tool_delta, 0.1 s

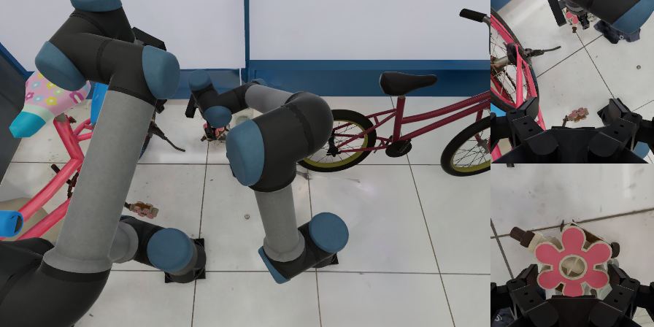R -134 970 662, 9 100 2, 18 -4 98, 83. L -267 584 485, 0 100 1, 83 1 -56, 85. Camera 1054, -2 89 46, 100 2 0

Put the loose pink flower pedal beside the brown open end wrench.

R516507506501500501461 L500500500
